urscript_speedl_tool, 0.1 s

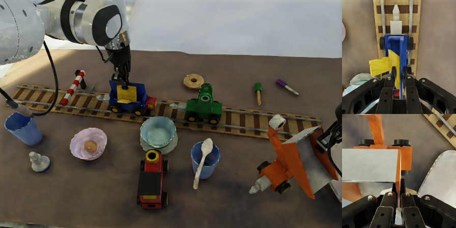R 338 485 292, -5 100 5, 85 2 52, 5. L -174 581 611, -1 100 -3, 18 3 98, 16. Camera 705, -2 77 63, 100 3 0

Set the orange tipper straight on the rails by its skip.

speedl(in_tool([0.111, 0.057, 0.004, -0.03, 0.00, 0.48]), a=5) # right
rq_move(255) # right
speedl(in_tool([0.000, 0.000, 0.000, 0.00, 0.00, 0.00]), a=5) # left
rq_move(255) # left
